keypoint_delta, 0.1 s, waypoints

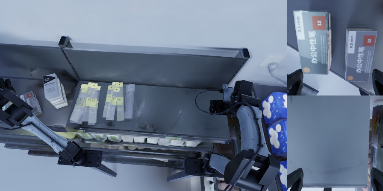R 387 792 345, 2 95 32, 100 0 -7, 91. L -687 784 414, -11 99 10, 86 4 51, 90. Camera 930, 1 88 47, 100 -1 0

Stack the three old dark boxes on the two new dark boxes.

R499500501497500500506499499 L469525489507500496497500495
